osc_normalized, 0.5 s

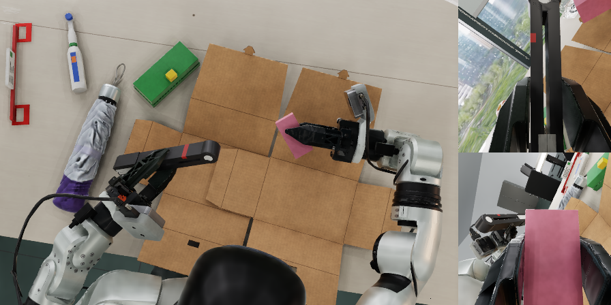R 304 0 146, -14 99 -2, 36 3 -93, 37. L 193 159 185, 90 -43 1, -26 -57 -78, 23. Camera 77 26 922, 21 7 -98, 33 -95 0

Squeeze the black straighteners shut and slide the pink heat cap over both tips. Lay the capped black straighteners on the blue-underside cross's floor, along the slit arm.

[0.000, -0.001, 0.002, 0.000, 0.000, 0.008, 1.00, 0.026, -0.374, -0.011, 0.274, -0.356, -0.344, 0.87]
